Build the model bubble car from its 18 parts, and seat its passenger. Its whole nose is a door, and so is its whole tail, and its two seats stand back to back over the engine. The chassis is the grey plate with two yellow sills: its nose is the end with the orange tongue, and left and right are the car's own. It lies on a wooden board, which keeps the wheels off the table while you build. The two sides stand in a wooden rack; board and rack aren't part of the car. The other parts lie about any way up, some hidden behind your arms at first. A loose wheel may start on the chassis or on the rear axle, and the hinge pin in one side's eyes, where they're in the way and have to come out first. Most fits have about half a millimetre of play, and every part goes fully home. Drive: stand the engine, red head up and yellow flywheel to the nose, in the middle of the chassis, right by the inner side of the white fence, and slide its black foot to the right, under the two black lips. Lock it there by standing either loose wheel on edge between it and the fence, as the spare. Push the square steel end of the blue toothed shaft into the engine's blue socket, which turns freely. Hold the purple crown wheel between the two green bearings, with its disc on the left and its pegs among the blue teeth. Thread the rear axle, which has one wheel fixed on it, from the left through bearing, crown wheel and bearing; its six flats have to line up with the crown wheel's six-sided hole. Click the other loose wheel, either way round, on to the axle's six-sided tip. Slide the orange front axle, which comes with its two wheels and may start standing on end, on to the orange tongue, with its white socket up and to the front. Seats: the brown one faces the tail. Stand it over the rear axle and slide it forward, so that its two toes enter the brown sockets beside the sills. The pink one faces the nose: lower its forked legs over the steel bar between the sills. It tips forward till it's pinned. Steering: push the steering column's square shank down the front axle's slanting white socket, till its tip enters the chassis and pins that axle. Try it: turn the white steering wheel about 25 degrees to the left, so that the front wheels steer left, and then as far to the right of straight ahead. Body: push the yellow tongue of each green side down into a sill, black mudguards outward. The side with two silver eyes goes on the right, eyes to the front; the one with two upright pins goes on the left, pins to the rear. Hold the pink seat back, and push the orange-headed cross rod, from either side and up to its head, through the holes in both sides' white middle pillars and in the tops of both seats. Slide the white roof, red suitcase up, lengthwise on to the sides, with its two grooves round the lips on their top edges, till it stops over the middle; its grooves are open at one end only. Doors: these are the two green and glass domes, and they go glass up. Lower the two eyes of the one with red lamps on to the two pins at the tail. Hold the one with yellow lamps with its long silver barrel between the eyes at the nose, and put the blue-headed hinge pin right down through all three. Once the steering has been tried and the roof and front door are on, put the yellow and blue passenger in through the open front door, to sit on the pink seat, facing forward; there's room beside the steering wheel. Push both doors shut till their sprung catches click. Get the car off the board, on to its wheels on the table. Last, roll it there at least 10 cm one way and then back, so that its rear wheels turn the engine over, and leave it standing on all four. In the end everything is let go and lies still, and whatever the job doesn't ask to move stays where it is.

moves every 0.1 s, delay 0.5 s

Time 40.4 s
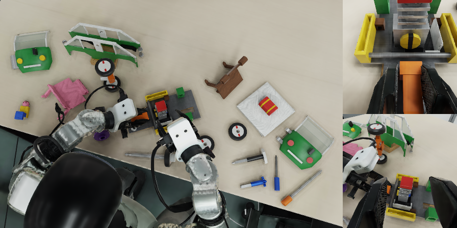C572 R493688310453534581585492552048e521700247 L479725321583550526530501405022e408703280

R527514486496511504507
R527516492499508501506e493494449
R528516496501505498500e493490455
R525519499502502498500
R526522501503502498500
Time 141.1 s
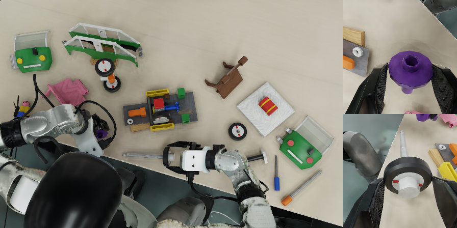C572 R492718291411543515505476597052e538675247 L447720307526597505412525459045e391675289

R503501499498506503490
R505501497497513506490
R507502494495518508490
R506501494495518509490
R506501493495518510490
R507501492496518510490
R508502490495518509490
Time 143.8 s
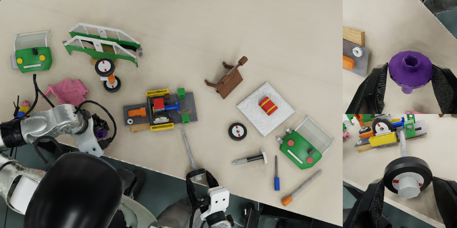C572 R512722281469523592593528524052e536674221 L447720307526597505412525459045e391675289

R494503499498501503490
R494503496
R494503495
R494503495
R494503494
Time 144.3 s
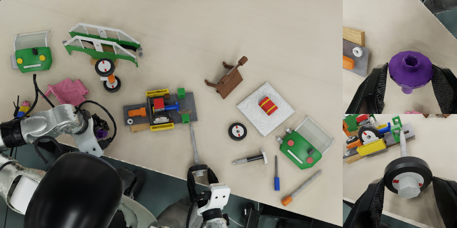C572 R513722284479524595593534513052e535675221 L447720307526597505412525459045e391675289

R494503494
R495503495
R496501497
R497501498
R498500499
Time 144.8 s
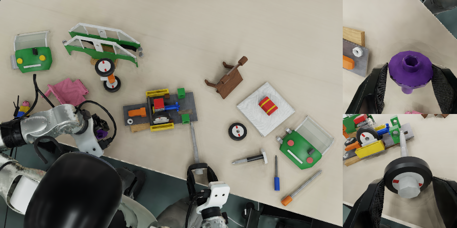C572 R513722285480525595593535511052e535676221 L447720307526597505412525459045e391675289

hold
hold
hold
hold
R498499498500500499490
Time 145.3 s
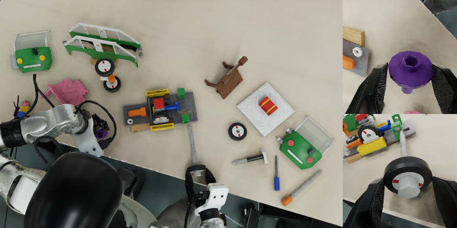C572 R512723284479525594593536511052e535676220 L447720307526597505412525459045e391675289

R495499497500500498490
R496499497
R498499499
hold
hold
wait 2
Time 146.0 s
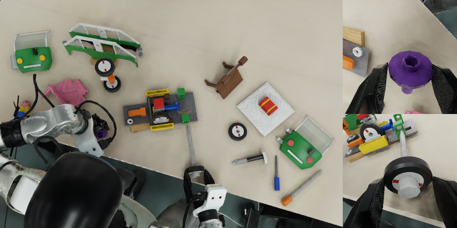C572 R511723283479526594593535511052e535676220 L447720307526597505412525459045e391675289

L507487502
L513474503
L525467504498498497490
L531469504495496494490e524496527
L534476505493496494490e527494527
L531485505492496496490
L527491504492498497490
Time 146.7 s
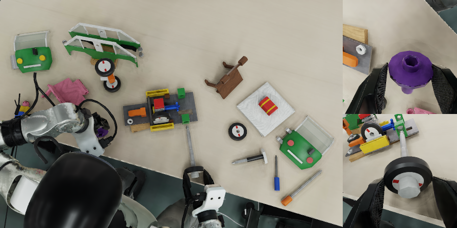C572 R510722283479526594593535511052e535676220 L449716309526596507412527460045e394675292

L528492507495500500490
L532492509498502501490e532487519
L531493509499503502490e531483517
L531498510501504505490
L535500509504506507490
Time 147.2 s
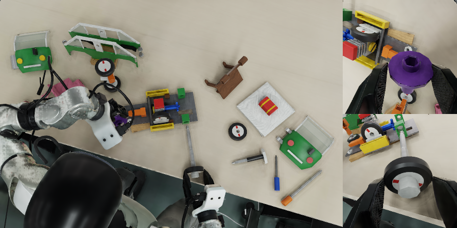C572 R510722283479526594593535511052e535676220 L463704311535594503416533457045e404674302

L530499510506506507490
L528500514510505509490e535478505
L531501514514506510490e539474502
L532504513516506511490
L528509512517505511490
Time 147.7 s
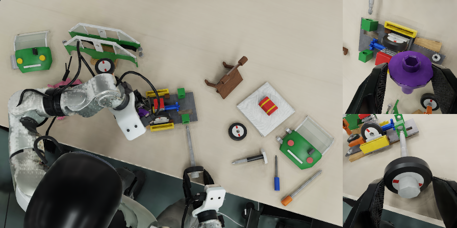C572 R510722283479526594593534511052e535676220 L478700314534594500413531462045e419670309

L526509515518503508490
L526509515517502506490e533489489
L516505512511501503490e521488492
L510509510506499502490
L509514506
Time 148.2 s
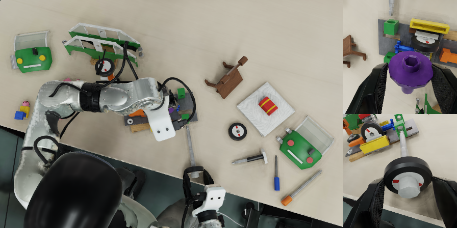C572 R510722283479526594593534511052e535676220 L493700318521597514406524477045e437662311

L511513504
L509510505
L507505505
L505504504
L503504503
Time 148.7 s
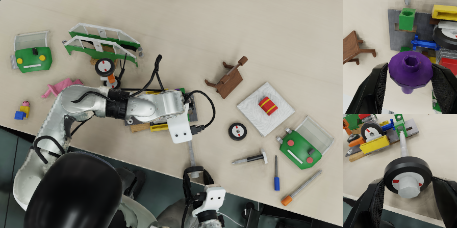C572 R510722283479526594593534511052e535676220 L501706322515595529403520484045e448660308

L503505502e503497498
L503505502e504497498
L503505501
L503504501
L503502501
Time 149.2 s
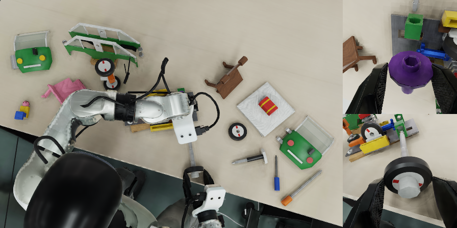C572 R510722283479526594593534511052e535676220 L503711323514595529403520483045e451662306

L502499501
L503497501
L502497501
L502497501
L502497501
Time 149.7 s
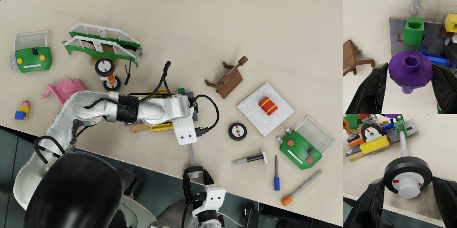C572 R510722283479526594593534511052e535676220 L504714323514594529403520484045e452663306

L502497501
L502498501
hold
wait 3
L500501502499501500490
L500502505
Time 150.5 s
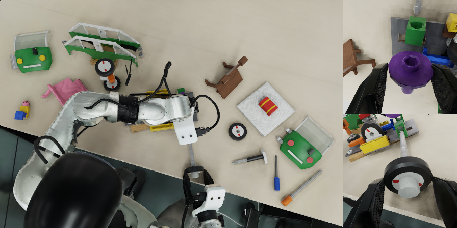C572 R510722283479526594593534511052e535676220 L504714323515594530403520484045e452663306

L500502504
L499502501
L499502499
L499502499
L499502499
L499502499
hold
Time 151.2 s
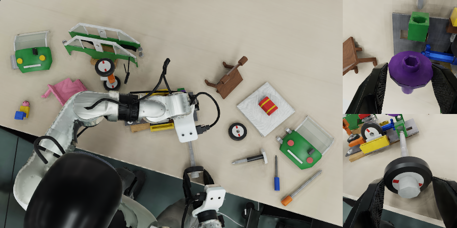C572 R510722283479526594593534511052e535676220 L504714325515594530403521484045e452663306

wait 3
L500503500
L500506500
L500508500
L501508499
L501508501501501500490
L501507502
L501505502
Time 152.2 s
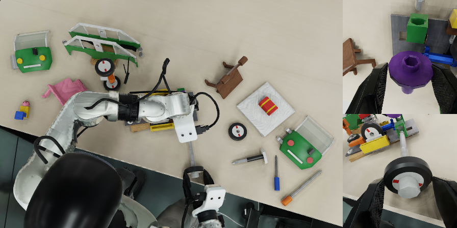C572 R510722283479526594593534511052e535676220 L504715324515595529403520484045e452663306

L501502500
hold
hold
hold
L500500501
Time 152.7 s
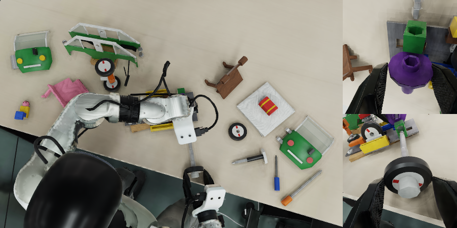C572 R510722283479526594593534511052e535676220 L504718324515595528403520485045e452665306

L500500501500500501490
L500501501
L500501501
L499503501
L500504500
L500505500
L500505500
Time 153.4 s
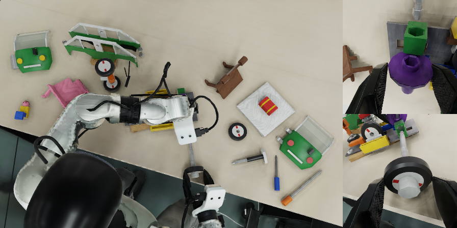C572 R510722283479526594593534511052e535676220 L504719324515595529403520485045e453666305

L500505500
L501505500
L500504500
hold
hold
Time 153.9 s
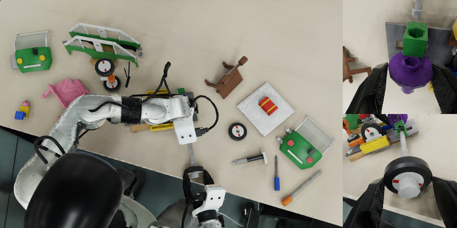C572 R510722283479526594593534511052e535676220 L504720325514595529403519485045e453666305

hold
hold
hold
hold
hold
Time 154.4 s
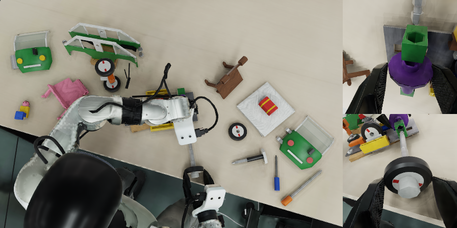C572 R510722283479526594593534511052e535676220 L504722325514595529403519485045e453667305

hold
L500501500
L500503500
L500504500
L500504500
L500504500
L500504500
L501503500
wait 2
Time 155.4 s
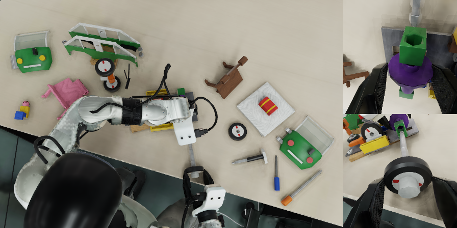C572 R510722283479526594593534511052e535676220 L504723325514595529403519485045e453668305

hold
hold
hold
hold
hold
